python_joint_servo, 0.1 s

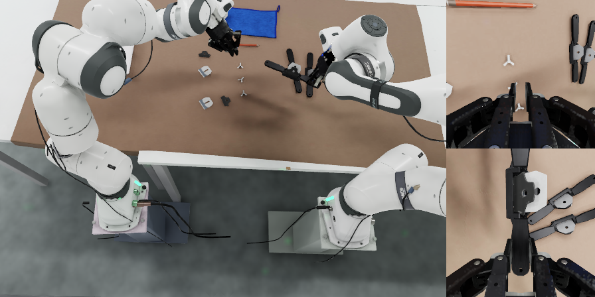R joints 39 -35 -18 -158 -6 139 -40, 370 -244 150, 17 20 -96, 92 -38 9, 24. L joints -25 10 -14 -118 -34 137 -6, 497 31 112, -4 -47 -88, -4 -88 48, 16. Camera -299 25 1114, 37 2 -93, 7 -100 1
right.servo_j([0.685, -0.612, -0.315, -2.750, -0.107, 2.423, -0.697])
right.gripper.move(0.024)
left.servo_j([-0.433, 0.182, -0.240, -2.059, -0.586, 2.393, -0.099])
left.gripper.move(0.016)

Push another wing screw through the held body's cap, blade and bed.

right.gripper.move(0.000)
left.servo_j([-0.375, 0.288, -0.242, -1.976, -0.688, 2.320, 0.003])
